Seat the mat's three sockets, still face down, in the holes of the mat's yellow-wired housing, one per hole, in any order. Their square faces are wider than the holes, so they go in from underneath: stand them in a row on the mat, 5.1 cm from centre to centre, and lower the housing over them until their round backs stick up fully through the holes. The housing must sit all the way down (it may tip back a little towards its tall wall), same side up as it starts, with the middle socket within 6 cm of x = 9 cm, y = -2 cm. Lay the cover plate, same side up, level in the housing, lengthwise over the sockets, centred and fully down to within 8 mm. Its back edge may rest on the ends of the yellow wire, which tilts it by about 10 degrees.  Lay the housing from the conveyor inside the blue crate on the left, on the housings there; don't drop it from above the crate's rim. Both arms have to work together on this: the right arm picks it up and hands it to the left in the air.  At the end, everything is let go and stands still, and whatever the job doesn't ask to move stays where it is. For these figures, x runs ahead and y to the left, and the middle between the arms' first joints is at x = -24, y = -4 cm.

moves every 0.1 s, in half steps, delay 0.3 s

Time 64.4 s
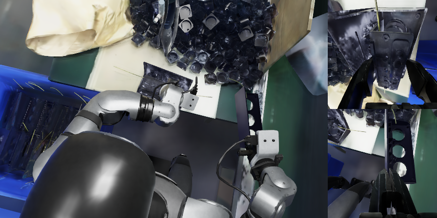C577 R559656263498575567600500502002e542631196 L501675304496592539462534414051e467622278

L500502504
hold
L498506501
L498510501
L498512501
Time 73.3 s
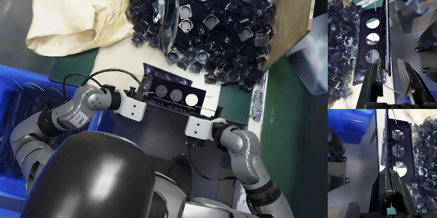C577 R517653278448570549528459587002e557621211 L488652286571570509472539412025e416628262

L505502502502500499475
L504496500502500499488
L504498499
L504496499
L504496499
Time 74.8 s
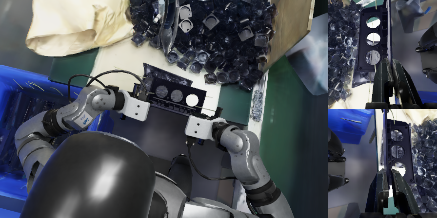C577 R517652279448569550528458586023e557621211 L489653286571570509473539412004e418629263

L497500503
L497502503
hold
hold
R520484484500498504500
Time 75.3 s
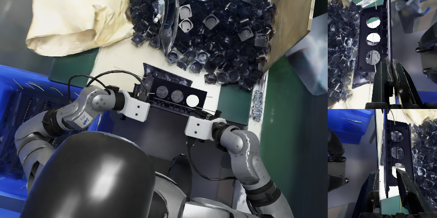C577 R517652279448570550528458587025e557620210 L489653286571570509473539412004e418629263

R538464471501496508500
R535464478505496507500
R537454484510494509500 L471504502493488494497
R542452476509494512500 L441506503489474487497
R536460478505496509500 L449500506491476488497
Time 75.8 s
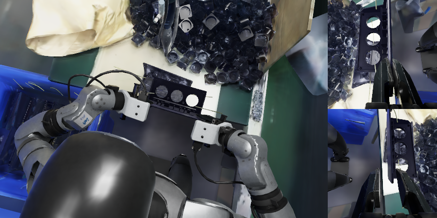C577 R521649274446569549529461587025e557618206 L489653287570570510473539412004e416629261

R540454481507496508500 L453488511495476482497
R545452472506494511500 L446490510495474481497
R540462476505496509500 L451498506492478486497
R521474492507498506500 L450490515496476484497
R506488500 L440494512493472481497
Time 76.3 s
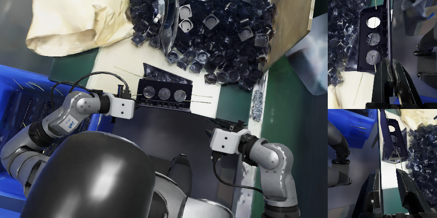C577 R529642268439564548528461588025e556615200 L477657286573566516493530405004e410628249

R503496501 L449500506492476486497
R503496501 L447494512494476485497e491486454
L441496507492474484497e495486453
L448502505491476486497
L447496507492474484497
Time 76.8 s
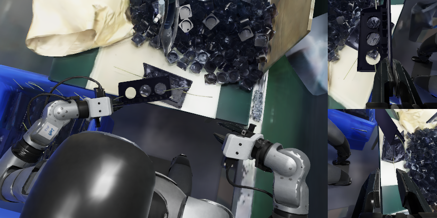C577 R532639267438561548527459587025e555614198 L465656288575560527514525404004e407626235

L439502504487472482497
L423508499483464479497
L422506502483462479497
L422504497483462479497
L424506497483462479497
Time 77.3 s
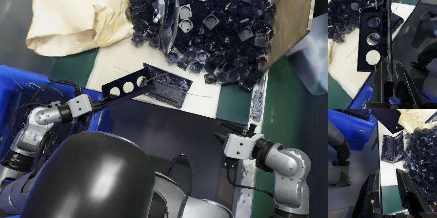C577 R532638267437561549528459587025e555614198 L451658288574555538538512408004e407625226

L430506495490460485497
L434506495494456489497
L438506494498454494497
L438506496499454498497
L441506490497454499497
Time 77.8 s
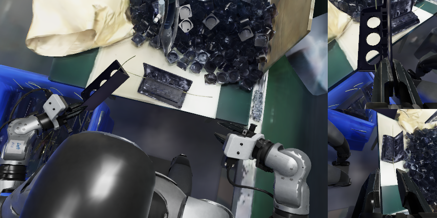C577 R532638267437561549528459587025e555614198 L436660288566551555565498424004e410625217

L444504489499454498497
L446506488499454498497
L448506488500454500497
L449508485498454501497
L451508482497454499497
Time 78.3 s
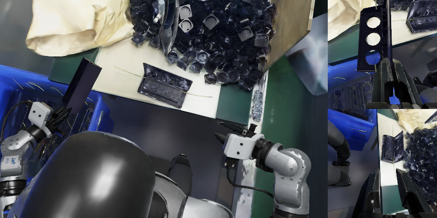C577 R532638267437561549528459587025e555614198 L423662287543550575588497452004e416625209

L453508484497454499497
L453510484497454499497
L457514482498454501497
L459516481498456501497
L461518483500456500497
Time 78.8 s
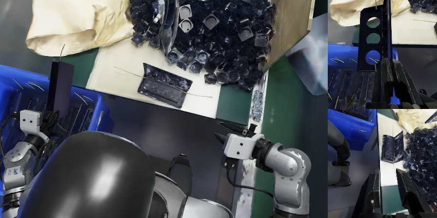C577 R532638267437561549528459587025e555614198 L412664285514551585599497485004e422627204

L466518483497456499497
L466524483495456498497
L468528482492458497497
L464540479487458494497
L463550476480460493497
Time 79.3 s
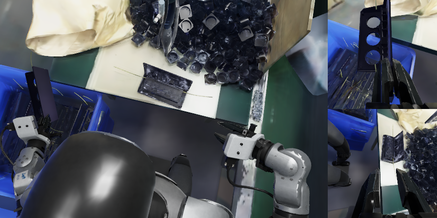C577 R532638267437561549528459587025e555614198 L403668282483551584598497521004e429631203

L464562473475460490497
L470568471474460488497
L475572473474460488497
L479576472474460488497
L483578472474460488497
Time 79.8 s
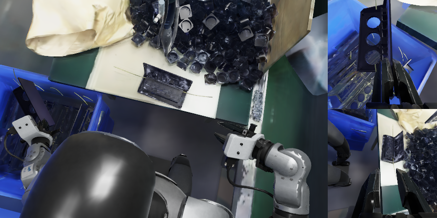C577 R532638267437561549528459587025e555614198 L396678280463561570587496550004e432637209

L485576471474460488497
L488576473475466490497e504520539
L488578473478470491497e502516538
L492578478485478495497
L496570484493486498497
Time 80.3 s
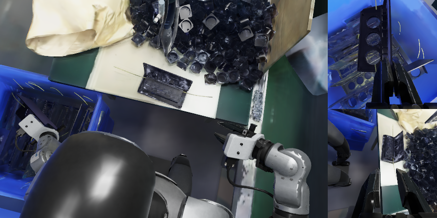C577 R532638267437561549528459587025e555614198 L392693277451575545568500574004e434644218

L495556487497494503497
L500538489
L502532493
L504528499499502503497
L503528497
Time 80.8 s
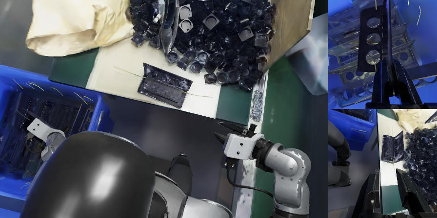C577 R532638267437561549528459587025e555614198 L390707274448578534557503582004e435647225

L501522497499500503497
L501518497
L500514500
L497514499
L497514499499502503497
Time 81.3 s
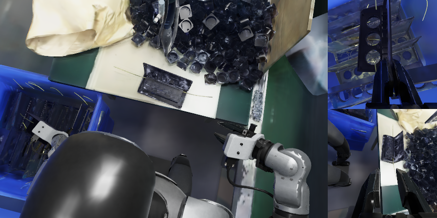C577 R532638267437561549528459587025e555614198 L391713273447578533555502584004e436648228

L497512499
L498506501
hold
hold
hold
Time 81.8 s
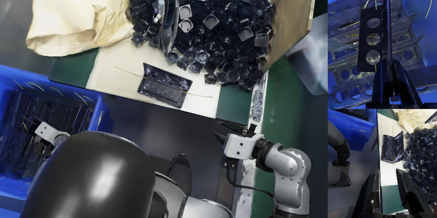C577 R532638267437561549528459587025e555614198 L391716273447579532554502584004e436648230

hold
hold
hold
hold
hold
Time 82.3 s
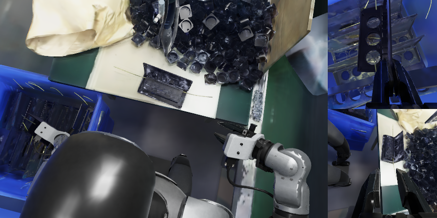C577 R532638267437561549528459587025e555614198 L391716274447578533555503584004e436648230

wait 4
L500506500
L501512497
L500514496
L503516497
L500516500
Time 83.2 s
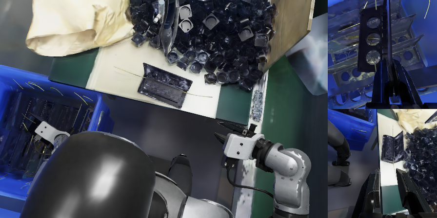C577 R532638267437561549528459587025e555614198 L390716274446578533556503583004e436648231

L499514498
L500514496
L500516496
L502518495
L503514492
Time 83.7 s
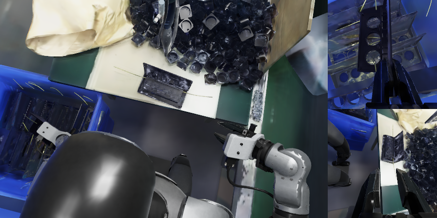C577 R532638267437561549528459587025e555614198 L390718274446577534556503583004e435648233

L509512490
L512512491496498495497
L512512491496498495497
L512512491496498495497
L510510492496500495497
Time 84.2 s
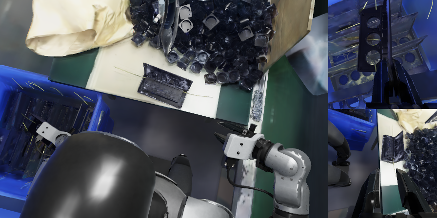C577 R532638267437561549528459587025e555614198 L389719274445576534556503583004e435648235

L500500500500500500497
L500500500
hold
hold
hold
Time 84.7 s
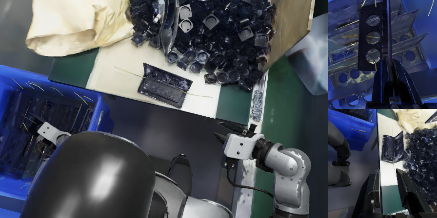C577 R532638267437561549528459587025e555614198 L390720274446577533556503583004e435648235

L496498501
L496498501500500500523
L496498501500500500523
L497496503500500500517
L495494504
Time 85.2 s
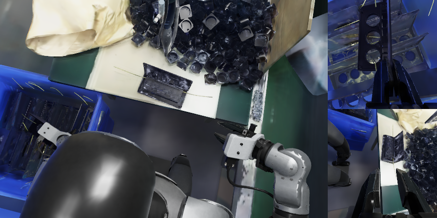C577 R532638267437561549528459587025e555614198 L390720274446577533555503583009e435648235

L497496503
hold
hold
L503474497
L507448495
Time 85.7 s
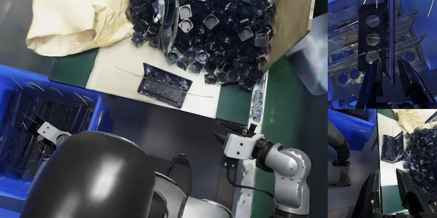C577 R532638267437561549528459587025e555614198 L390720274446577533556503583026e435648233

L507418508
L504406522
L496394529
L491390527
L485386523
L481384522
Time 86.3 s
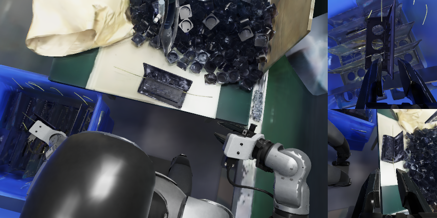C577 R532638267437561549528459587025e555614198 L389704274445577533556504583026e435647226

L488426513
L495464504
L502492499
L498494501
L498496501
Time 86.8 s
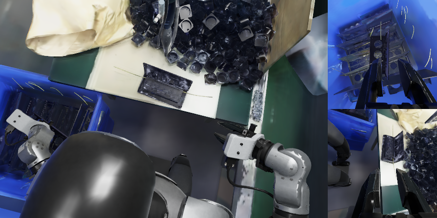C577 R532638267437561549528459587025e555614198 L386686278446577533556504582026e431645225

hold
hold
hold
hold
hold
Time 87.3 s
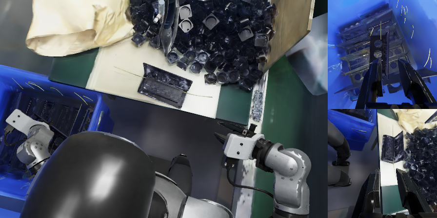C577 R532638267437561549528459587025e555614198 L386685278446577533556504583026e431645225

hold
hold
hold
hold
hold
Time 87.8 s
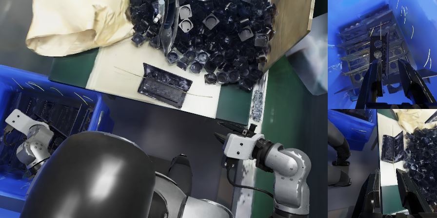C577 R532638267437561549528459587025e555614198 L386685278446577533556504583026e431645225

hold
hold
hold
hold
hold
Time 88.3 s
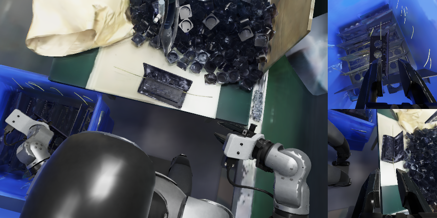C577 R532638267437561549528459587025e555614198 L386685278446577533556504583026e431645225

hold
hold
hold
hold
hold
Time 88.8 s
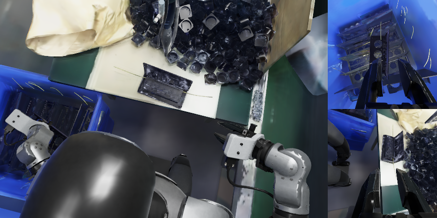C577 R532638267437561549528459587025e555614198 L386685278446577533556504583026e431645225

done
